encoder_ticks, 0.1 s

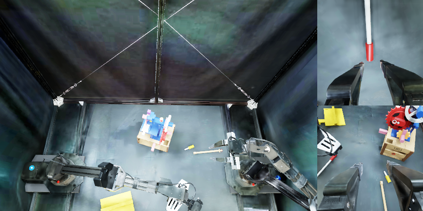R joints -48 -62 54 46 58 -63, 48 -243 269, 3 86 -51, 99 4 11, 39. L joints -12 58 -58 1 92 17, -111 -92 45, 2 2 -100, -87 50 -1, 26. Camera -214 21 1231, 45 -3 -89, 0 -100 3
1504,1337,2662,2576,2706,1333,39,1916,2707,1386,2061,3090,2245,26

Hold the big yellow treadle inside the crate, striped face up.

1516,1342,2654,2570,2702,1341,40,1976,2658,1434,1933,3077,2296,26
